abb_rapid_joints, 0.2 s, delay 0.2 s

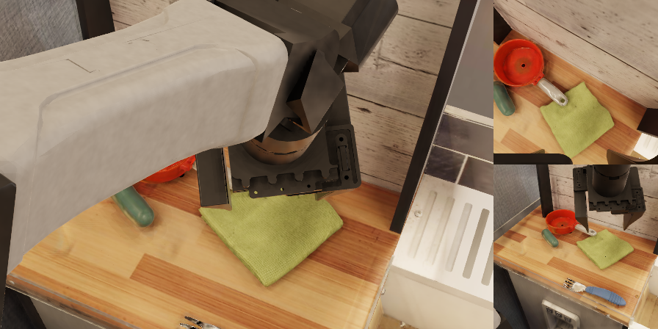R joints -13 87 62 -42 -18 -40, 314 -44 97, 42 23 -88, 51 -86 3, 74. Camera -22 -168 622, 55 24 -80, 41 -91 0
MoveAbsJ [-12.7,87.1,62.1,-42.5,-18.3,-40.4], vmax, fine, tool0;
g_MoveTo 73.9;

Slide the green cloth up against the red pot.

MoveAbsJ [-13.4,88.8,60.5,-42.9,-18.8,-41.7], vmax, fine, tool0;
